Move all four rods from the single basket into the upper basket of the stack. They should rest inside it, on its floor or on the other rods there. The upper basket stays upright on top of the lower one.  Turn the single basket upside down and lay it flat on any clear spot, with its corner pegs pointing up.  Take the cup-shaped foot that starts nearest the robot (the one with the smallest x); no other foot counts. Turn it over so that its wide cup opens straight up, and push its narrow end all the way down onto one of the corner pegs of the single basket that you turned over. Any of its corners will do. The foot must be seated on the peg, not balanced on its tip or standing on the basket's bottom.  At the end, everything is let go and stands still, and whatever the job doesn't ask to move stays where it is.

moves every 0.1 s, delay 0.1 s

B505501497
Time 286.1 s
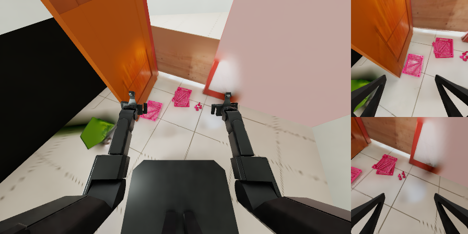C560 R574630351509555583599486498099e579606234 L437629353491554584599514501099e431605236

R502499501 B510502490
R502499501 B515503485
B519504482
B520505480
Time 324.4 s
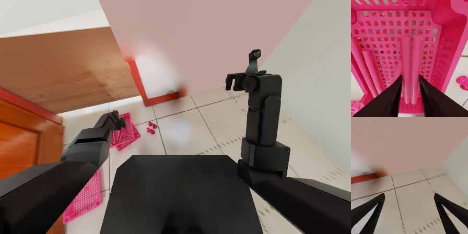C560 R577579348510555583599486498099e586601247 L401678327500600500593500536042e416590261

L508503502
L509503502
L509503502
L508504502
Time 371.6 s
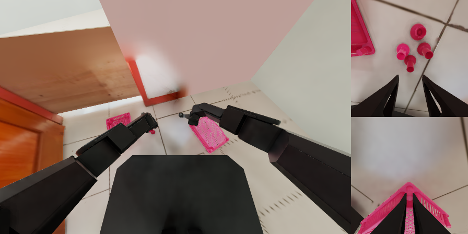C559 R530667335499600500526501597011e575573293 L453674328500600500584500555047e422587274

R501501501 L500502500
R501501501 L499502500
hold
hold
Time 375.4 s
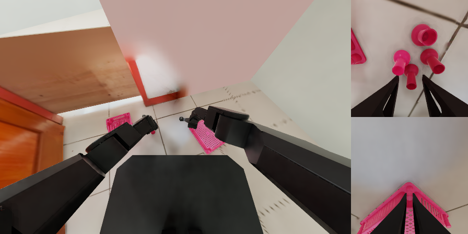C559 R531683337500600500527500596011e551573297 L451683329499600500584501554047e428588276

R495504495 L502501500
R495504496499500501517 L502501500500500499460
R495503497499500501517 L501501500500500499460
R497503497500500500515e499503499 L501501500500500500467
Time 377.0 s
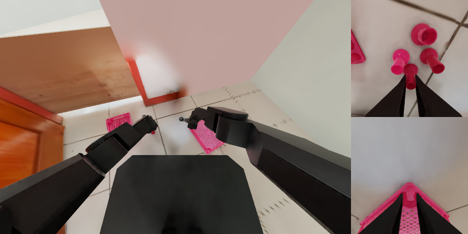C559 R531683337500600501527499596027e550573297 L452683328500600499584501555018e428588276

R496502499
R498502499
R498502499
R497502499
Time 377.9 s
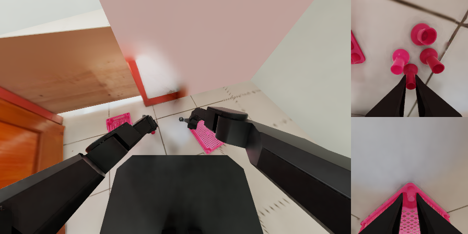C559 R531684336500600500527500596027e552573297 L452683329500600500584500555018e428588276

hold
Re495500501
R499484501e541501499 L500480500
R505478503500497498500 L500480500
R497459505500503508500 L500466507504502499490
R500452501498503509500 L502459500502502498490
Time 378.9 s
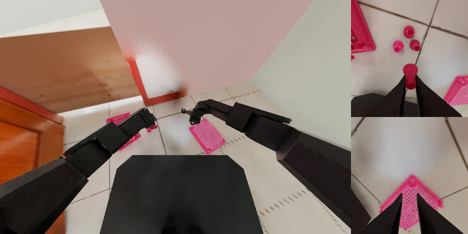C559 R527658335479598494532513594031e584570292 L457658329514599503585487552018e414585271

R500479488493506518500 L521474493506506484490
R503478492493507517500 L516474495506506485490e487506477
R502476493493507517500 L515475494505505485490
R501477493494507517505 L516476495506505485490
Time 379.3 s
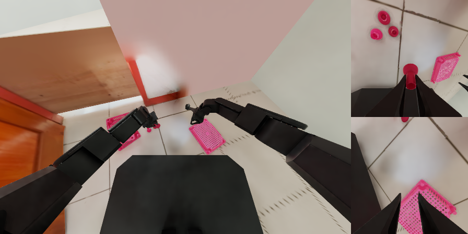C559 R526648331455588487533530589034e592570287 L467648327537593508583463543018e409586264

R501477492494507517505 L516476494505505484490
R501477491493506517506 L513476494506505485490
R501477492493506517500 L513477494505505486490
R501477493493507517500 L515477493505505486490
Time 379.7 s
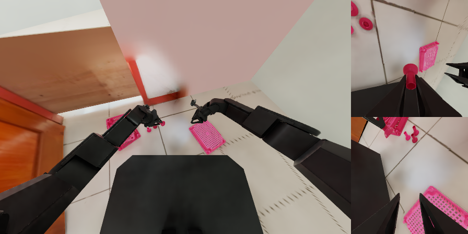C559 R524638328434573484531545584041e598571282 L476638325559580510574442533018e408588258

R502477492493507517500 L516476495505505485490
R503478492493507516505 L516477494505505485490
R502477493493507517505 L517478494505505485490
R501477493493506517506 L519477493504505485490
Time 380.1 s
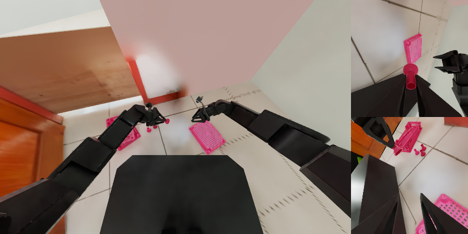C559 R523628325417554485525560576045e602572278 L484627324576564510561424523018e407590254

R502478493493506517500 L521478493504505485490
R502477493493506517500e508508483 L525476493505505483490
R503478493493507516500e508509482 L526476493505505483490
R501476493493507517505 L524477493504506484490
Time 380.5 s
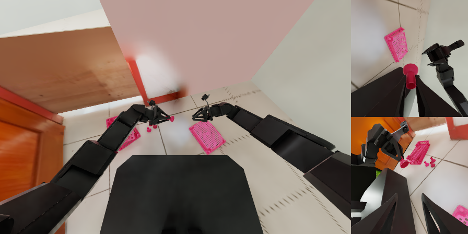C559 R522618323406531489515571569048e605574273 L492617322589545508544411514018e410592251

R501476492493506517505 L524477493504506484490
R502475493493506517505 L523478495504505484490e521514494
R502476492493506517500 L523480494504505484490e522514494
R502477492493506517505 L523481494503504483490
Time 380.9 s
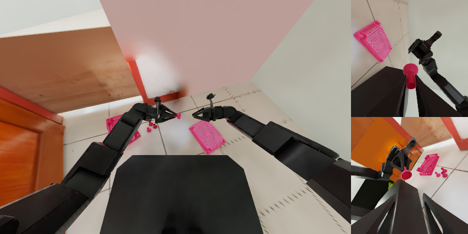C559 R521608320400507495502579561054e606577267 L501605320597522503522403503018e415595250

R501476493493506517500 L521483494503505485490
R502486495496503510500 L512493497501503491490
R503494497498501504500 L505502499
R505499502 L499506500
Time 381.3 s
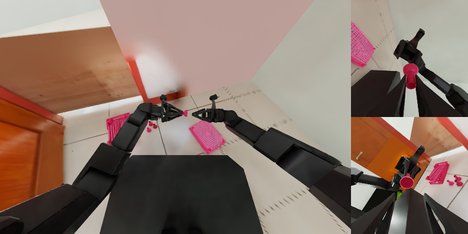C559 R520602318400492499493582557057e607578264 L507599318600509498509400499018e421598250

R505499502 L499505500
R505500502 L499504500
R505500502 L500504500
R503501501 L500503500
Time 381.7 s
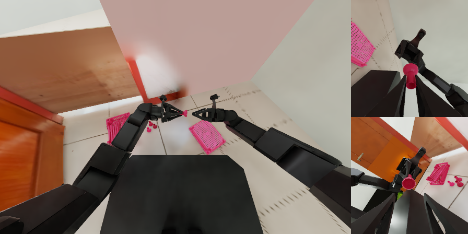C559 R521602319400491500493582557057e607578264 L506600318600509498509400499018e421598250

R501501500 L500503499
hold
L501502499
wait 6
R489500500500500499500
R480499500500501498500
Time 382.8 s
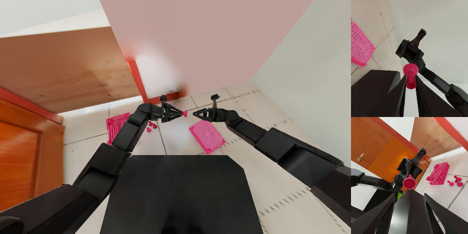C559 R521602319400491502494583555057e607578263 L506600318600509498509400500018e421598250

R475497497
R479496497501499500500
R479498497
R481497498
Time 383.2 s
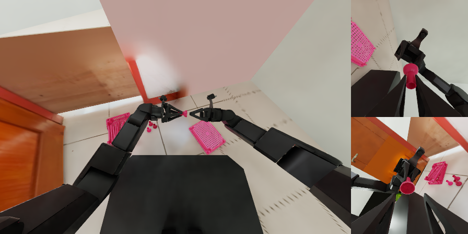C559 R515601319400495502497583555057e607579264 L506600318600509498509400500018e421598250

R483498499
R487499499
R488498499
R487499500
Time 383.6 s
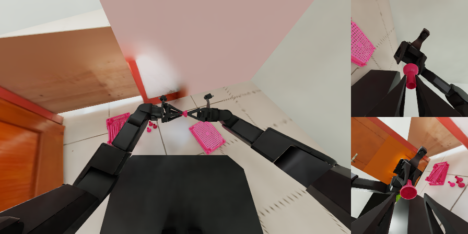C559 R513601319400495502497583555057e605580264 L506600318600509498509400500018e421598250

R485498499
R486498500
R489498499
R491499500
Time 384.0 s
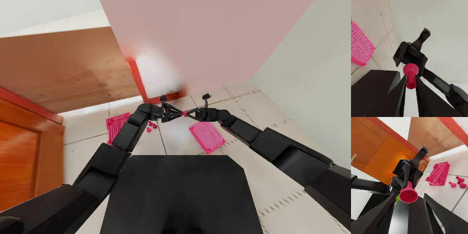C559 R510601319400495502497583555057e604580264 L506600318600509498509400500018e421598250

R491499500
R492499500
R492499500
R493499500
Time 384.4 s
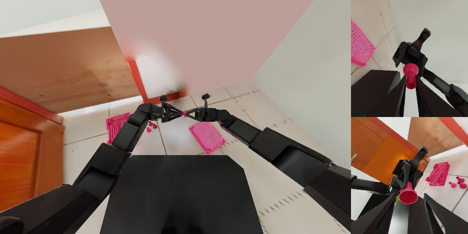C559 R510601319400495502497583555057e604580265 L506600318600509498509400500018e421598250

R493499500
R495499501501500501460
R498500501501500500460
R500500501501500500460
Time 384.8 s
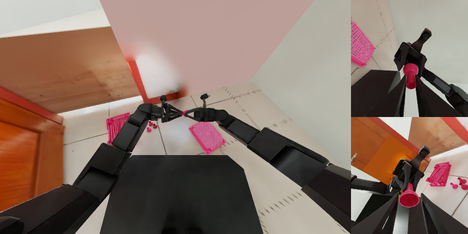C559 R508601318400494501496583556036e603581265 L506600318600509498509400500018e421598250

R500500501500500500464
R500501501500500500464
R500501501500501500464
hold
hold
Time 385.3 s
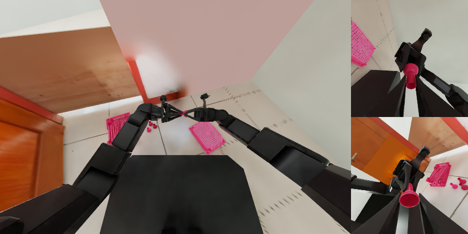C559 R508600318400494501496583556036e603581265 L506600318600508498508400499018e421598250

hold
hold
L500501500500500501524
L499501500500500501524
L499501501500499500521
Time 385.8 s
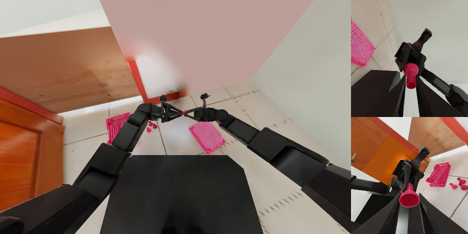C559 R508600319400494502496583556036e603581265 L506600318600509499509400500037e421598250

R500503497 L499502501
R499503497 L499503500
R499503497 L500502500
R500503497
R514507497498502499490 L491501500
R529512496496504498490 L483500500
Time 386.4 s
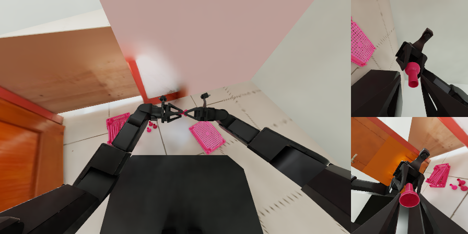C559 R508600319400494502496583556036e604581263 L506600318600509499509400500040e420598249

R536514495494506497490 L478500501
R541519497492510494490 L469500502
R536520495490513493490 L466498501
R522513493493508496490 L475500501e476490500
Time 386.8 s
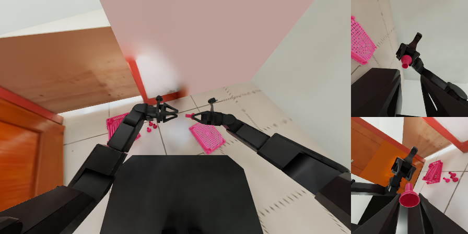C559 R520607317401500516508589545036e611579257 L498600318600508499508400501040e416596248

R523513491493507496490 L476500501e476489500
R527516495491511495490 L473500499
R524512494494508495490 L479499501
R526516492492508495490 L488500502
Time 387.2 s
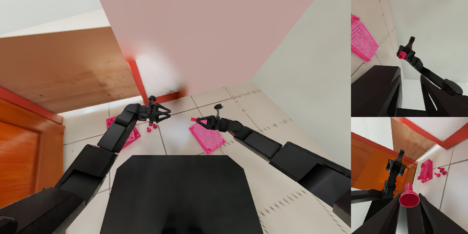C559 R528614313404509525518592534036e617576249 L490600318600509499509400501040e410593247

R527515496491511495490 L495500502e490494505
R523511495493508496490 L496500501e489494505
R526516492492508495490e513492481 L494504500
R527516496491512495490e512492480 L495500503
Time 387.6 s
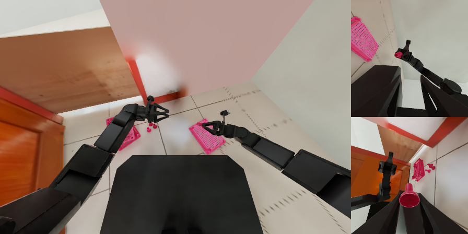C559 R535619311408518535526594521036e621573242 L489600318600508499508400501040e408592247

R523511495493509496490 L497500503
R526514492492508495490 L498501501
R529515496491512495490 L498501501
R523512494494508495490
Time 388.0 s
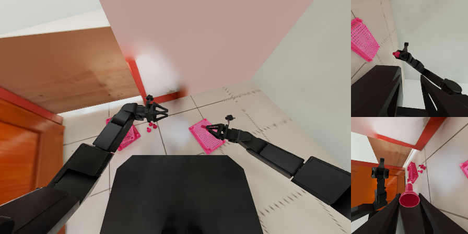C559 R544625309416528546533594505036e624570237 L488599319600509499509400500040e407591248

R524515491492507495490
R527516495491511495490 Le495498503
R523512495493508496490 Le495498503
R525515492492508495490 L499503499
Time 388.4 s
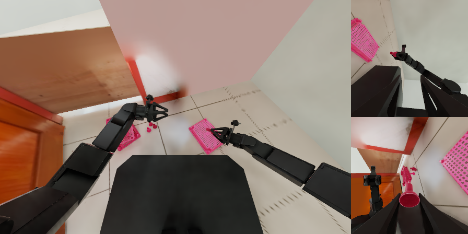C559 R552632305423539551539591490036e627567233 L489599319600509499509400500040e406591248

R528516496491511494490
R523512494493507495490e505496487
R525513493493508495490e504497485
R528515496492512495490
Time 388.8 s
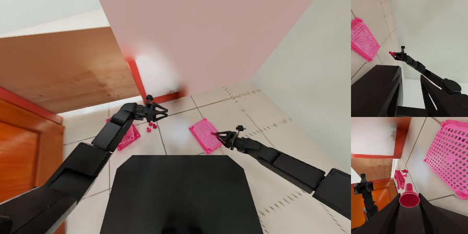C559 R560637303433549555543587475036e629565229 L488599319600509499509400500040e405590249

R519512495493508496490
R522513494493508495490
R530515496491511494490e502499487 L501502499
R525513495493507495490e500501485
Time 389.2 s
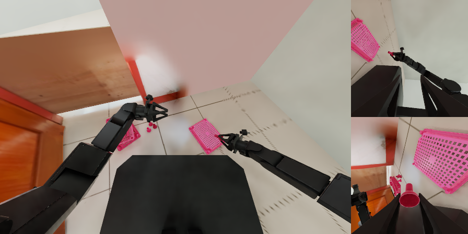C559 R568644300444561557544579458036e629565226 L488599319600509499509400500040e405590249

R523513495494509496490
R525518495491512495490
R517514495493508497490
R519515494493508496490e494509485
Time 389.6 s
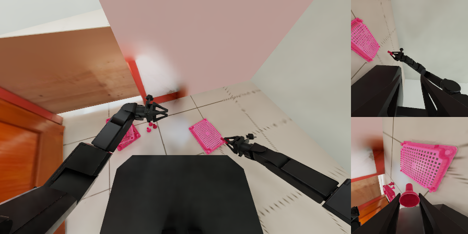C559 R576649297454569556543572445036e629565221 L489599319600509499509400500040e405590249

R529520493490512494490e491513481
R519515495494510497490
R518516495493509497490
R530522494490512494490
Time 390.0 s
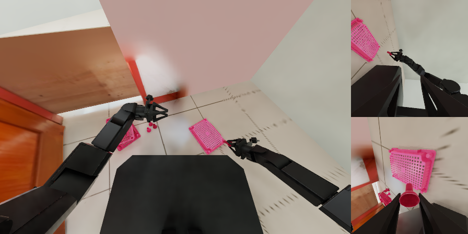C559 R583654294465578552540563433036e627568216 L489599319600509499509400500040e405590249

R524516497493509496490e488515486
R521519498494509497490e483522485
R520525498494513497490
R521528492491510497490
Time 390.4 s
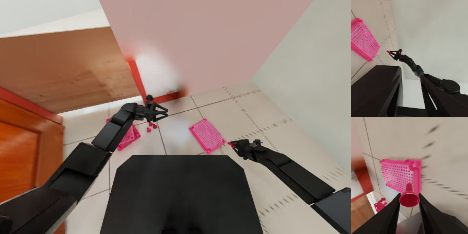C559 R591661292476585547534553422036e623572214 L489599319600509499509400500040e405590249

R518525499495507497490
R510520508499504498490e484520501
R504520508499503500490e481522501
R502518505499505501490
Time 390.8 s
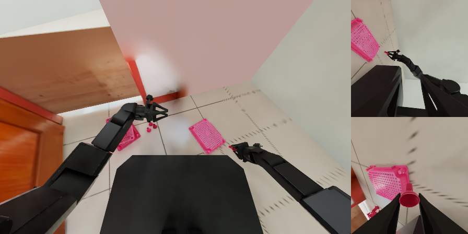C559 R594669291480588544531548418036e619576214 L489599319600509499509400500040e405590249

R508515505499503499490
R509510507
R504508508
R500507508
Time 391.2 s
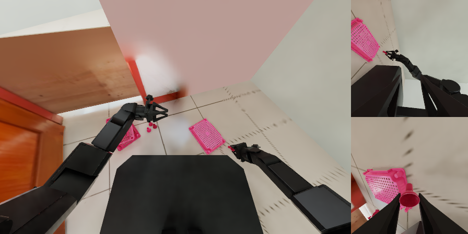C559 R596672292482588544530547417036e616580214 L489599319600509499509400500040e405590249

R498507510
R499507511
R500507509
R501506505
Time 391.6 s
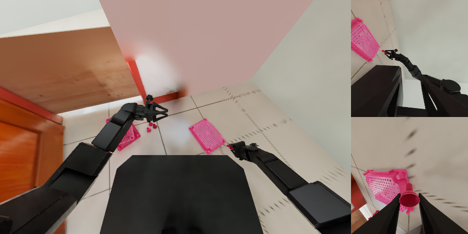C559 R595673294482588544529548417036e615581216 L489599319600509499509400500040e405590249

R501505503
R501504504
R501504503
R501503504
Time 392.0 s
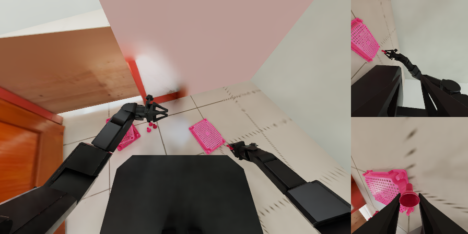C559 R595674294482588544529547417036e615581217 L489599319600509499509400500040e405590249

R501502503
R500502502
R500503500
R500502500
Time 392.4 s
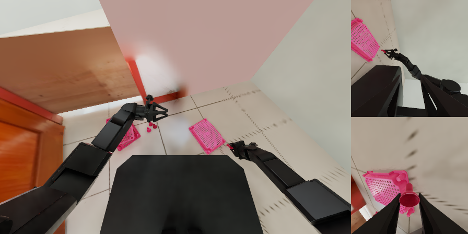C559 R595674295482588544529547417036e615581217 L489599319600509499509400500040e405590249

hold
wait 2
R500500507
R499499513501500500490
R499499515
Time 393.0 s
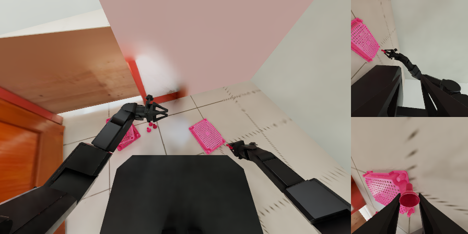C559 R595674298482588544529548417036e614582219 L489599319600509499509400500040e405590249

R498501510501501500490
R498504504
R497505503
R497503506
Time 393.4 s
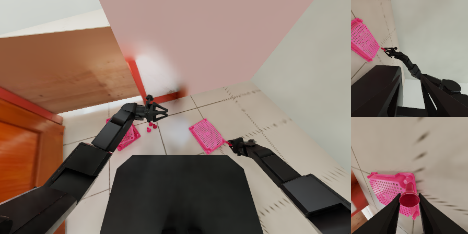C559 R594673301482587545529549418036e614583221 L489599319600509499509400500040e405590249

R498502507
R498503507
R499504503
R499503500
